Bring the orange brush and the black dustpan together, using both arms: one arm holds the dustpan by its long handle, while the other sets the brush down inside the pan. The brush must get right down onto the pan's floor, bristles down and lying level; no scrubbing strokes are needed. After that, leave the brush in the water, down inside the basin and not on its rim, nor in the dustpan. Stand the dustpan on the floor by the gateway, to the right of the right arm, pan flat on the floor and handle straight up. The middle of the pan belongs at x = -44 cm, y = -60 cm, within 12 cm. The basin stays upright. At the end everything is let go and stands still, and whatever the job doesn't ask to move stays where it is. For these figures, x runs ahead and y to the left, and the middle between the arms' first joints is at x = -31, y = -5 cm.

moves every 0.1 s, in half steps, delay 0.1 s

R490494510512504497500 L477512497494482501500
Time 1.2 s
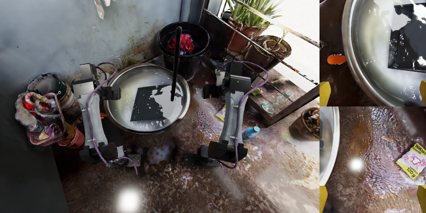C560 R565663364499588547600500501093 L430662363499587549600501501093

R480488521523506495500 L454526494488466503500
R455474527542510495500 L432544491482446500494
R439454528560514494500 L418562490475432498494
R427440529575516497500 L416568493474426494493
R424432534582520502500 L416566493475424491500
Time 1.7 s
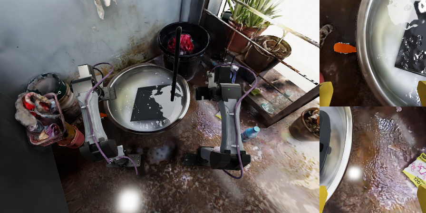C560 R553664365500579562600497504093 L419670362488592537596502528086

R423428538585524505500 L419562496479422488494
R423426542586526509500 L423560497481422488500
R427424539584526509500 L433562501481422482494
R434420536584526509500 L440562506484424477500
R443418529578526511500 L445564509486422474494
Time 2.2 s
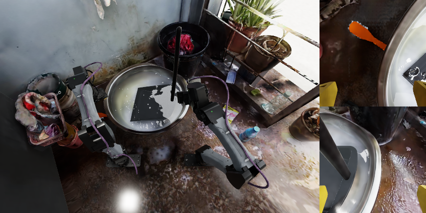C560 R530661367498547588600492506093 L405684362486598515573500568077

R452418523573524514500 L452560513487424472500
R461420519567522515500 L460562515489424470494
R465428516561520515500 L467568518490424467500
R468442513550516511500 L482578519491424463494
R471450509543514509500 L489584523493424463500
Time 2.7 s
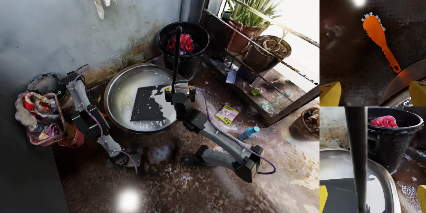C560 R517656370501515599600494500093 L395699364499600500536500593068

R483454506535512508500 L498580527495428462494
R489460505528510508500 L505578530498434464500
R495468505520508506500 L511566520495448470500
R497480505513506505500 L513554511495462477500
R498486502509504504500 L515534503494476483500
